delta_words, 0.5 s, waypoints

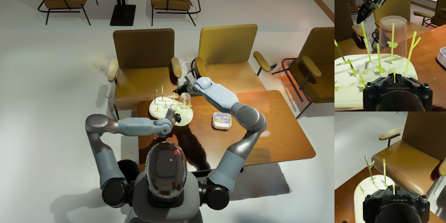R 61 1021 866, -51 72 46, 67 0 74, 4. L 97 1124 742, 36 63 69, 89 0 -46, 5. Camera 1234, 1 83 56, 100 -1 0

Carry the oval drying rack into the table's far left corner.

R left 23 down 1 away 5 ccw 9 close 4 L left 1 up 1 away 13 ccw 10 close 5
